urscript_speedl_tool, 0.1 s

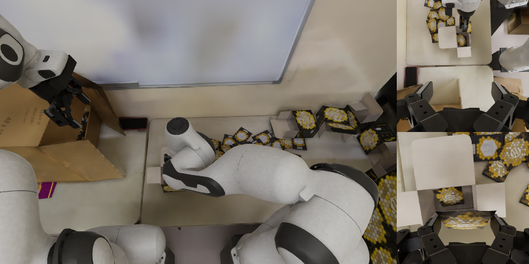R -60 891 415, -1 100 7, 100 1 1, 71. L -336 536 416, 30 96 0, 2 -1 -100, 85. Camera 1097, 1 84 55, 100 -1 0

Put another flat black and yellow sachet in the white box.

speedl(in_tool([0.014, -0.104, 0.007, 0.02, 0.29, -0.23]), a=5) # right
rq_move(82) # right
speedl(in_tool([0.000, 0.000, 0.000, 0.00, 0.00, 0.00]), a=5) # left
rq_move(0) # left
